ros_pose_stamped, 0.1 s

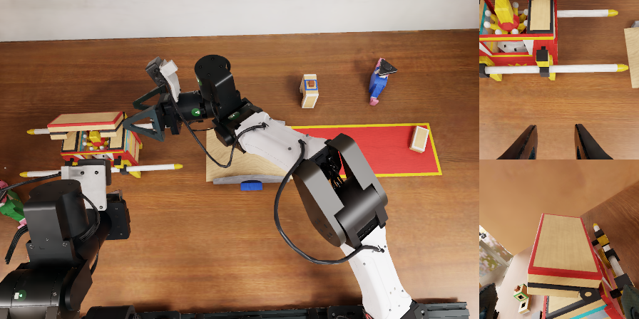R 402 226 198, -7 99 -9, 83 0 -56, 85. L 234 254 199, 67 1 -75, 2 -100 0, 27. Camera 66 30 793, 36 -1 -93, -3 -100 0
right_pose: {position: {x: 0.4022, y: 0.2258, z: 0.1980}, orientation: {x: -0.641, y: -0.368, z: -0.295, w: 0.605}}
right_gripper: {position: 0.0848}
left_pose: {position: {x: 0.2336, y: 0.2536, z: 0.1988}, orientation: {x: -0.934, y: -0.010, z: -0.357, w: 0.003}}
left_gripper: {position: 0.0265}

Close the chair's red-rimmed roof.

right_pose: {position: {x: 0.4085, y: 0.2247, z: 0.1901}, orientation: {x: -0.662, y: -0.328, z: -0.239, w: 0.631}}
right_gripper: {position: 0.0851}
left_gripper: {position: 0.0272}
